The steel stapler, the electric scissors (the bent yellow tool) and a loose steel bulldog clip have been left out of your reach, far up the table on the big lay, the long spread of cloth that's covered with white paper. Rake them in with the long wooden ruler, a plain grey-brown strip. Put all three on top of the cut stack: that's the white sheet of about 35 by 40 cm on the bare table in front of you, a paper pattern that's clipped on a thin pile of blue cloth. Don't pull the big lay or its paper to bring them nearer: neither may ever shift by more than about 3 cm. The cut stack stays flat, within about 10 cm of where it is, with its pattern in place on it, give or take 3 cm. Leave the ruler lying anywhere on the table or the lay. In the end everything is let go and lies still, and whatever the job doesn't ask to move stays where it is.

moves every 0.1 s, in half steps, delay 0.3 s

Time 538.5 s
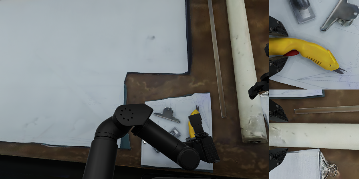C562 R589701326501600500600499492060e607623260 L519743292493595530598500521050e451651294

L486400504
L467378509
L423408527e414414521
L384450537e376424510
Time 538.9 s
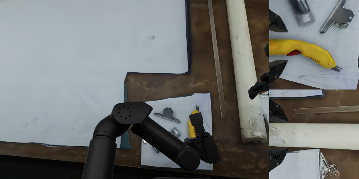C562 R589701326501600500600499492060e607623260 L518734291492595530598501520066e449646295

L357472543
L358476539
L358476541
L360476540
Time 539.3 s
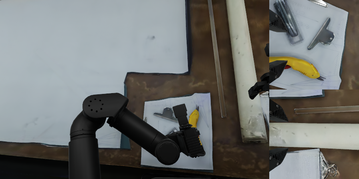C562 R589701326501600500600499492060e607623260 L501719296494595530598500520066e430632297

L360474540e352450410
L359474543e359462391
L361474542
L361476544
